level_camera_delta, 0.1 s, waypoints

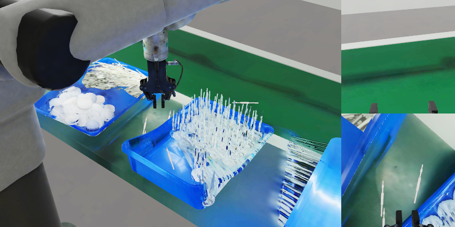R -27 561 762, 3 100 0, 100 -3 2, 13. L -168 529 1086, 67 32 67, 70 1 -71, 70. Camera 634, 0 62 79, 100 -1 0

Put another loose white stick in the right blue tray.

R514519526500504500501
